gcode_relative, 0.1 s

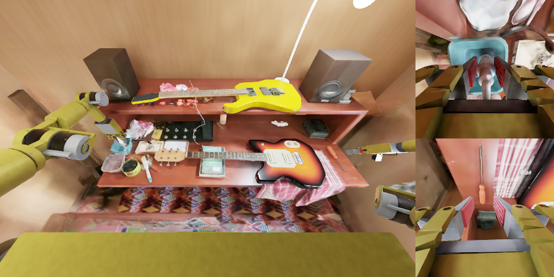R 530 -822 131, 50 0 -87, 0 100 0, 37. L 656 557 77, 13 0 -99, 0 -100 0, 29. Base. Head 0 49. Camera 62 0 781, 66 0 -75, 0 -100 0

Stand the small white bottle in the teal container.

T1 G91 G1 X1.4 Y-1.1 Z-1.2 A-0.3 B-0.3 C-0.1 S38.2
T2 G91 G1 X2.1 Y-3.9 Z-3.2 A-0.2 B-0.3 C-0.3 S22.5
